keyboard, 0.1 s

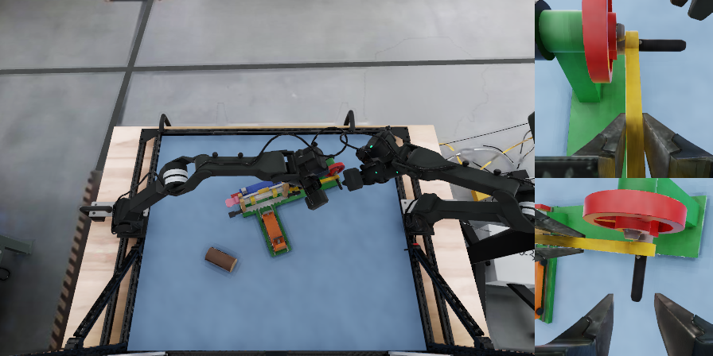R 244 914 408, -60 80 8, 75 52 40, 27. L 149 935 417, 57 80 19, 33 -1 -94, 10. Camera 1031, -1 91 42, 100 1 0

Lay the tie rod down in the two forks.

R> f1 w1 k1 e1 l1 x1 L> x5
